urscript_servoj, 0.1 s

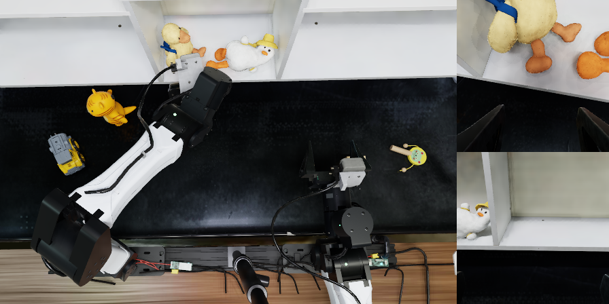R joints 6 2 0 2 5 0, 246 -240 187, 100 0 0, 0 -100 0, 92. L joints -35 97 72 -25 -33 -33, 409 70 161, 75 13 -65, 17 -99 0, 50. Camera 58 -2 880, 25 -2 -97, -2 -100 1
servoj([0.1071, 0.0304, -0.0001, 0.0398, 0.0902, 0.0027]) # right
rq_move(0) # right
servoj([-0.6172, 1.6873, 1.2548, -0.4437, -0.5730, -0.5710]) # left
rq_move(117) # left

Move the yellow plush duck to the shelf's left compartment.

servoj([-0.5531, 1.7716, 1.2247, -0.2763, -0.5218, -0.4754]) # left
